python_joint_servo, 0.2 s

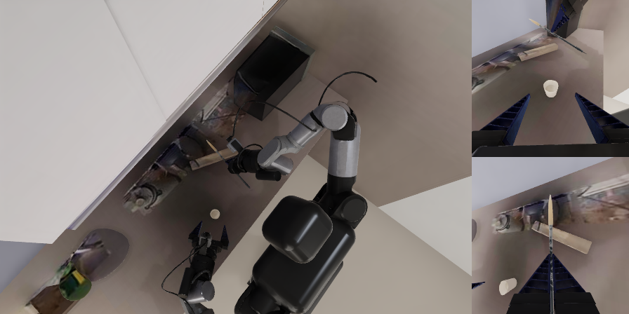R joints 52 -145 -57 -138 -44 43 33, 417 -135 119, 65 21 -73, -3 -96 -30, 6. L joints 11 46 2 -135 85 52 134, 302 102 75, 42 -80 -42, -88 -47 1, 93. Camera 160 129 1451, 17 -22 -96, -78 -63 0
right.servo_j([0.907, -2.528, -0.994, -2.406, -0.765, 0.750, 0.584])
right.gripper.move(0.006)
left.servo_j([0.199, 0.794, 0.032, -2.363, 1.482, 0.906, 2.340])
left.gripper.move(0.093)

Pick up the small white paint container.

right.servo_j([1.035, -2.726, -1.084, -2.332, -0.748, 0.958, 0.926])
right.gripper.move(0.000)
left.servo_j([0.254, 0.838, 0.134, -2.404, 1.565, 0.928, 2.345])
left.gripper.move(0.100)
